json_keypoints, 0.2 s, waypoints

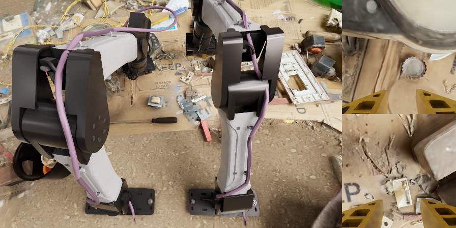R 500 -98 58, 21 0 -98, -1 -100 0, 38. L 433 125 49, 37 18 -91, 36 -93 -4, 27. Camera 38 -9 573, 39 2 -92, 1 -100 -2
{"right": {"points": [475.8, -97.5, 175.0, 500.5, -68.9, 57.5, 500.2, -126.6, 57.6]}, "left": {"points": [388.7, 104.1, 158.8, 441.4, 103.5, 48.5, 424.4, 147.4, 50.2]}}

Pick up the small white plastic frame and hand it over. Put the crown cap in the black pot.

{"right": {"points": [475.8, -97.5, 175.0, 500.6, -68.9, 57.6, 500.3, -126.5, 57.6]}, "left": {"points": [400.9, 99.1, 164.1, 461.1, 95.8, 57.8, 445.0, 139.6, 57.6]}}
